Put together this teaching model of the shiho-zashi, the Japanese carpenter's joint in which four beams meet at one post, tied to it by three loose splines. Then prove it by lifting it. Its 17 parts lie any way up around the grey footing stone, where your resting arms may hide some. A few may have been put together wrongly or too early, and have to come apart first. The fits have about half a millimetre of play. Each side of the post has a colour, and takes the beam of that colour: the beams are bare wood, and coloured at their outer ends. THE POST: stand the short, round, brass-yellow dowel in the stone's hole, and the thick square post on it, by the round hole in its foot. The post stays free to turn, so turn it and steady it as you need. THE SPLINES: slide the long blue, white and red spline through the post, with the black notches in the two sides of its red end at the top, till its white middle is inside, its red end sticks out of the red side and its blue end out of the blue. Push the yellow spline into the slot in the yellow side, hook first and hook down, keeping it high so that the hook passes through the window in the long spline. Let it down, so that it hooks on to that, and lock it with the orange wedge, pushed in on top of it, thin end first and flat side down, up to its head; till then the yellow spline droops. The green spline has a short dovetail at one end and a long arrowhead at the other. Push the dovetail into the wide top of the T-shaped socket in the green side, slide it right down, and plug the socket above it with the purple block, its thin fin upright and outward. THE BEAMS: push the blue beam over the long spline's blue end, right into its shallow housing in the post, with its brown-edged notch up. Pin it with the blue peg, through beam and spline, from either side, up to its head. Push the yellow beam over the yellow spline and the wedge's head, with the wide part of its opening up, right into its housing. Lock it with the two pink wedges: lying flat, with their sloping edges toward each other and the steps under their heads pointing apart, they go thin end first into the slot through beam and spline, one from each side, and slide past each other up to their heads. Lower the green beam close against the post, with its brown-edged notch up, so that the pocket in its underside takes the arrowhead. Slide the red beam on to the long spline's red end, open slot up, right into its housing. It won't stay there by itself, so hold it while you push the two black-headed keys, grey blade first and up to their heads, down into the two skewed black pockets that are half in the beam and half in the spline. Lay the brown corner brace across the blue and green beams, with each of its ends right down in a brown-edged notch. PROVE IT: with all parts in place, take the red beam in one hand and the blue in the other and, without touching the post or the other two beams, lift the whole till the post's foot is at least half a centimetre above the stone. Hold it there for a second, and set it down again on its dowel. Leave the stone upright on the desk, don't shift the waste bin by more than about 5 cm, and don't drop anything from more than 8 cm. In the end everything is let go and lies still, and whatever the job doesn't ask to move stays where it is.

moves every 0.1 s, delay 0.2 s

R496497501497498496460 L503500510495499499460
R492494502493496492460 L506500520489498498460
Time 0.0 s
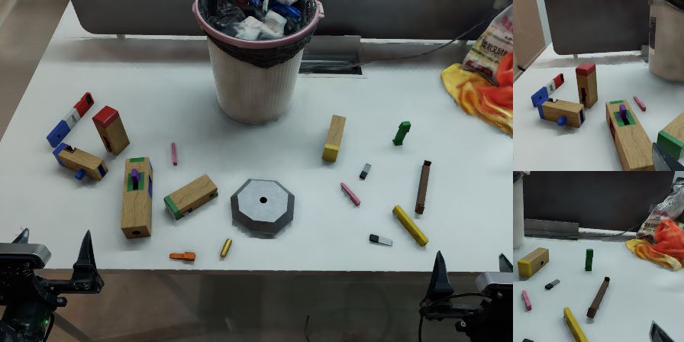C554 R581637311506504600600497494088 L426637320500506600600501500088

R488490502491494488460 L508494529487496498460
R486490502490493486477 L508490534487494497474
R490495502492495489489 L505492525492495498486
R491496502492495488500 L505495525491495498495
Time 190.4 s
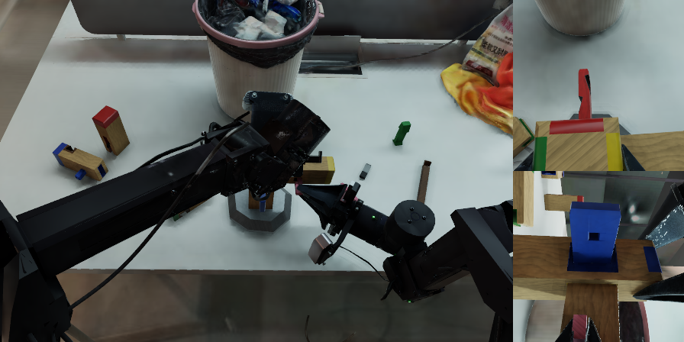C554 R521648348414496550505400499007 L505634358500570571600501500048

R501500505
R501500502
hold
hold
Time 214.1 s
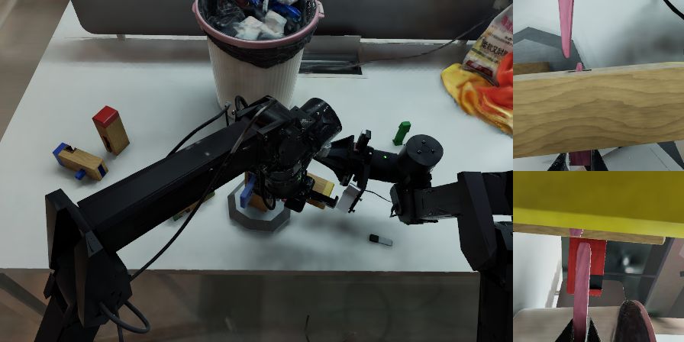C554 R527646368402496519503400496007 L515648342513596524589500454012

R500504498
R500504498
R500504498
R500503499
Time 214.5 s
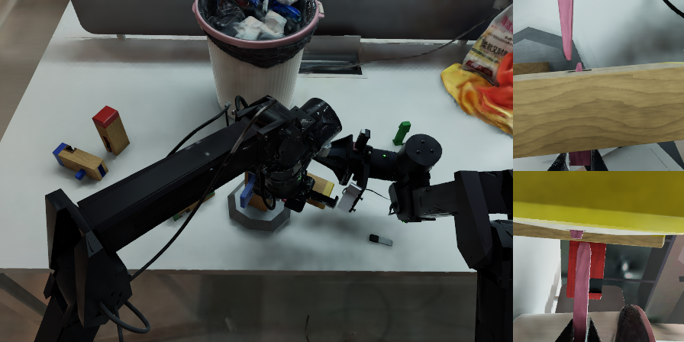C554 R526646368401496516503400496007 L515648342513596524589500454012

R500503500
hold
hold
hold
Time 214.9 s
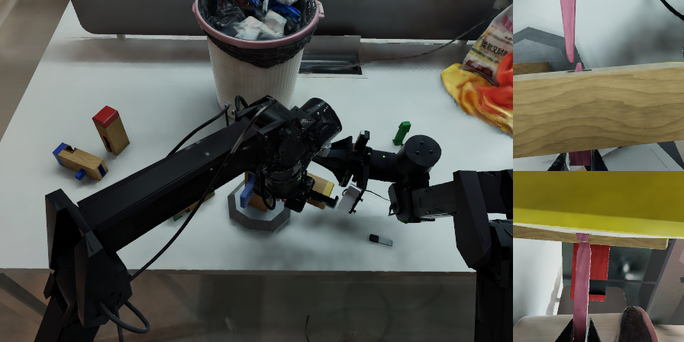C554 R526647367401496516503400497007 L515648342513596524589500454012

hold
R500500499499501500493
R500501497499502499493
R499500496
R498497497
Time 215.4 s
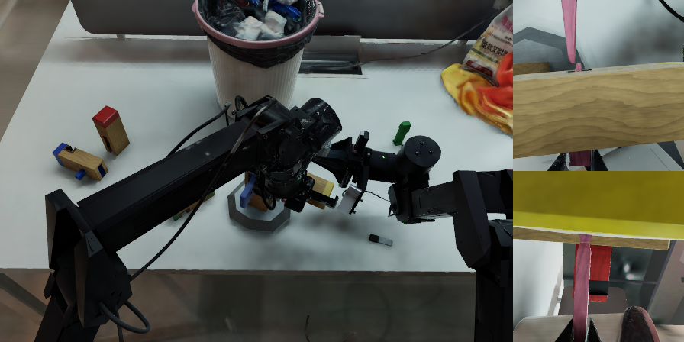C554 R526648367401497516503400498007 L515648342513596524589500454012

R497497497
R497498496
R498497497
R498498497
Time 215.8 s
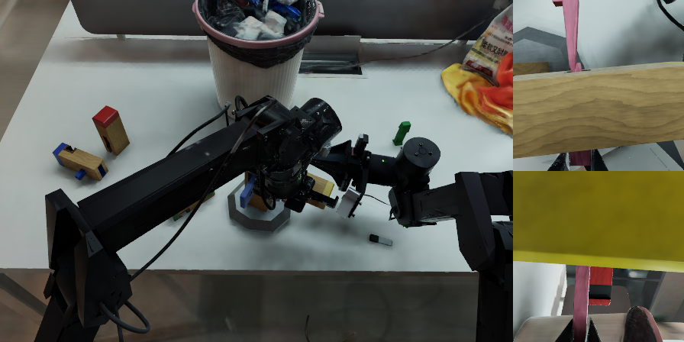C554 R526648366402497518502400499007 L515648342513596523589499454012

R498498497
R499498498
R499498498
R499498498
R499498498
hold
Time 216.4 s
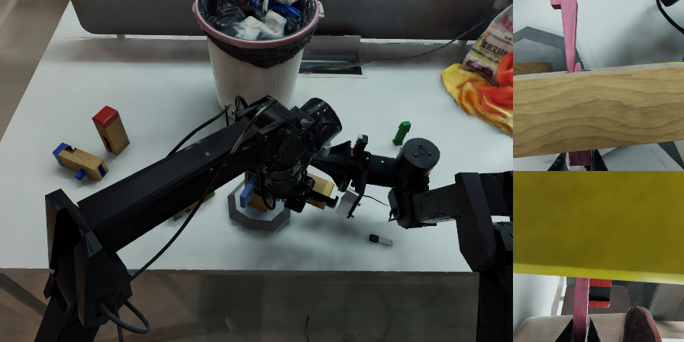C554 R526648365402497518502400499007 L515648341513596523589499454012

hold
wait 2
R498500498
R497500494 L500500501
R495500492
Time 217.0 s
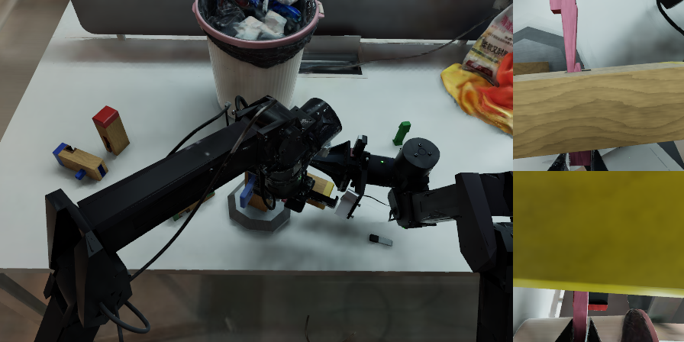C554 R525648365402497517502400498007 L515648342513596524589499454012

R495500492500499500493
R495500492
R495500492 L500500502
R496500494
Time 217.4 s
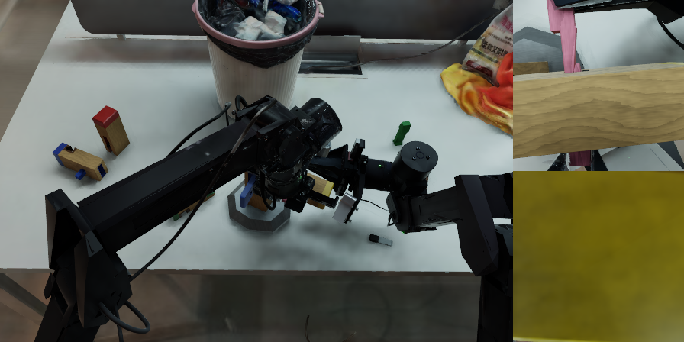C554 R524648362402498518502400499007 L515648341513596523589499454012

R496500493500499500493 L501500502
R496500492 L502500502
R495500492 L502500502
R494500491500496500493 L501500502
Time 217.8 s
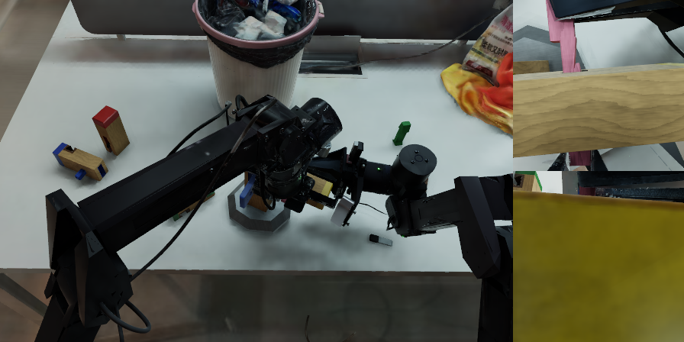C554 R523648361402498519502400500007 L515648341512597523589500454012

R493500490501496500493 L501500502
R493500488501496499493 L502500502
R493501487500495499494 L502500502
R492501487500494500493 L502500502
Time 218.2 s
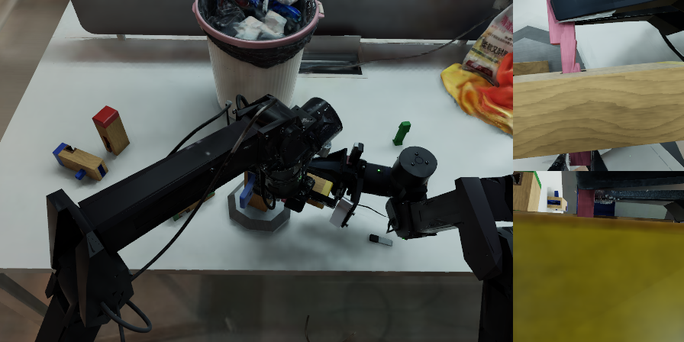C554 R523648361402497521502400500007 L515648341512597523589500453012

R492501487500493500493 L502500502
R492500487500493500493 L502501502
R492501487500493500493 L502501502
R492501488500493500493 L501500502
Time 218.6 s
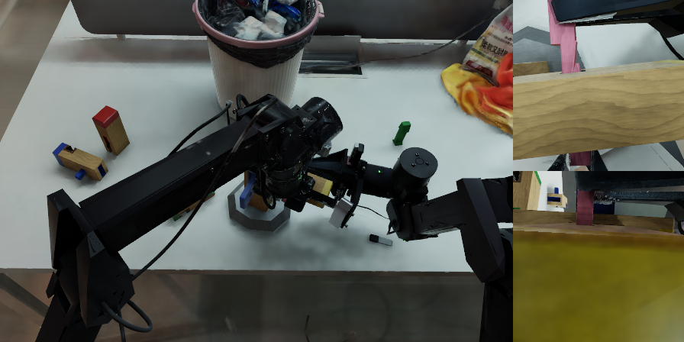C554 R523647361403498523502400500007 L515648341512597523588500453012

R492501488501493500493 L501500502
R493501488501493500493 L502500501
R493501488500493499493 L502500502
R493501488500493499493 L502500502
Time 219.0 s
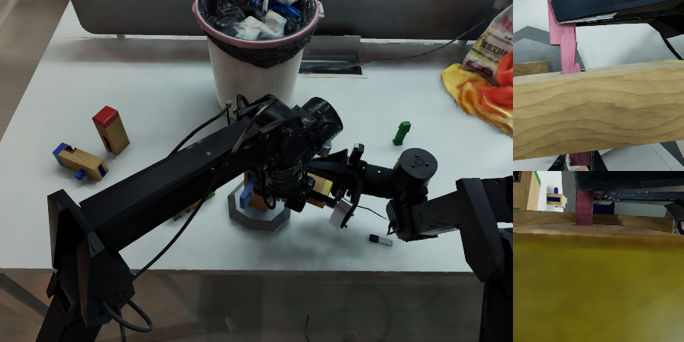C554 R523647361403497523503400500007 L515648341512597523588500453012

R493501488500493499493 L501500502
R493500488501493499493 L501500501
R493500488501493499493 L502499501
R493500488500493500493 L502499501
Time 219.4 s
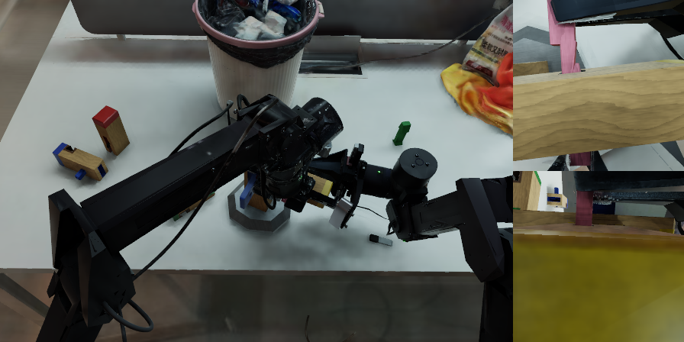C554 R523648361403498523502400500007 L515648341512597523588500453012

R493500488500493500493 L501499501
R493500488500493500493 L501499501
R493500488501494499493 L502499502
R493500488501494499493 L501499502
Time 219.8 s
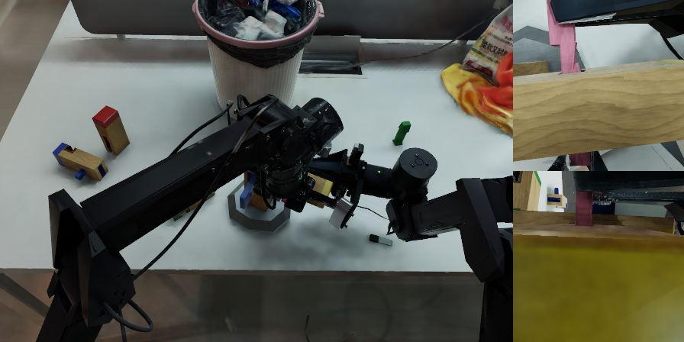C554 R523648361403498523503400500007 L515648341512597523588500453012

R494501492501494499493 L502499502
R495500495500494500493 L502499503500500499490
R496500495500494500493 L502499502
R495501492500494500493 L502500502
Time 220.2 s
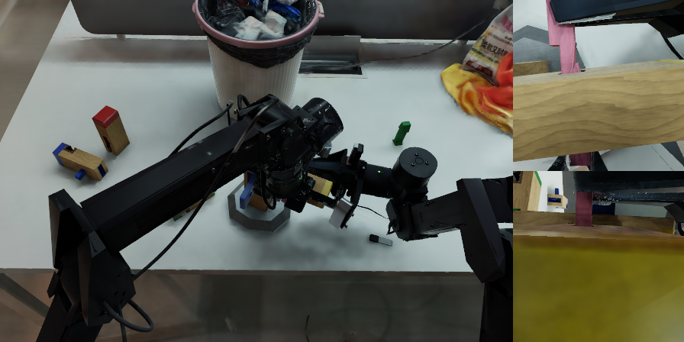C554 R523647361403498522502400499007 L515648341512597523589500454012

R494501489500494499493 L502500502499501499490
R493501488500494499493 L502499502
R493502486500494499493 L502499502
R492501485501494500493 L502500503499501500490
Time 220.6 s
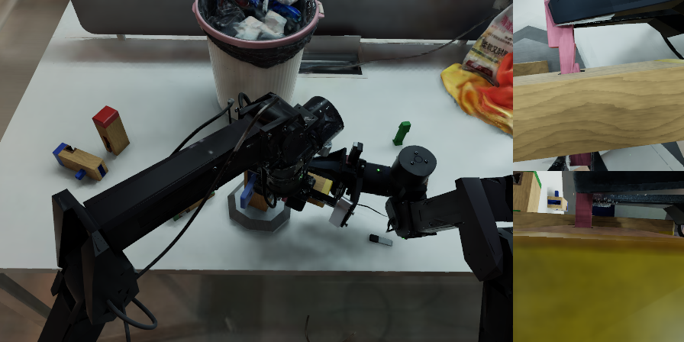C554 R523647361402498521502400500007 L515648342511597522589500454012

R491501484501494500493 L502499504
R491501485501493500493 L502499504
R491501485500493499493 L502499504
R491501486500492499493 L503499505
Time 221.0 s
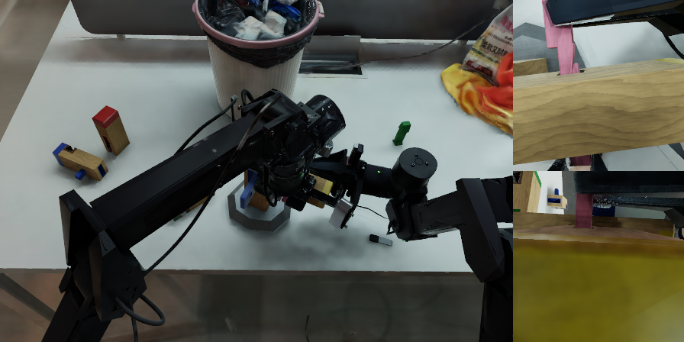C554 R523647361403498522502400499007 L515648341510597520588501452012

R491502486500492499493 L503499505
R491502486500492500493 L503499505
R491501485500492500493 L503499504
R491501485500492500493 L503499504
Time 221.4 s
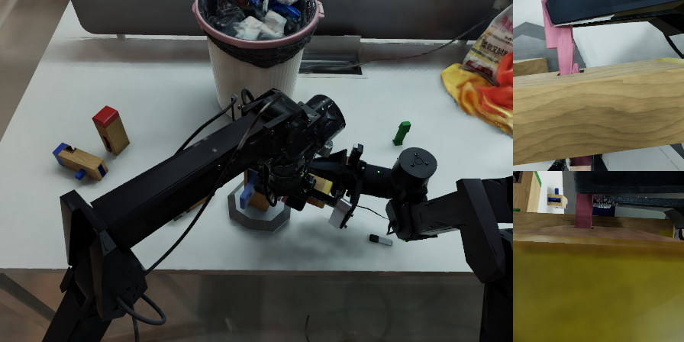C554 R523647361403498523502400499007 L515648341510598520588501452012

R491501486500492499493 L503499505
R491501486500492499493 L503499505
R491502485500492499493 L503499505
R492502485500492499493 L503499505
